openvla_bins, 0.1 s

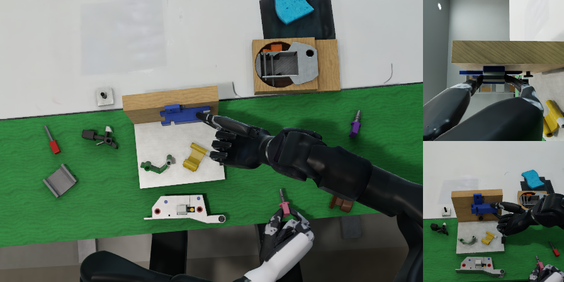R -18 -45 1109, -92 -40 5, 0 12 99, 28, tips 7 94 173, 8 142 187, -6 94 121, -25 98 124, -43 98 120. L 146 135 1163, -13 -80 58, 99 -16 -1, 9, tips 4 120 161, 5 156 166, 14 113 108, 34 116 106, 51 119 104. Camera 1218, 0 -13 -99

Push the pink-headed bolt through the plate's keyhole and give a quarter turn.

128 128 130 128 128 128 0 128 128 128 128 128 128 128 128 128 128 128 128 128 128 128 128 128 128 128 128 128 0 128 128 128 128 128 128 128 128 128 128 128 128 128 128 128
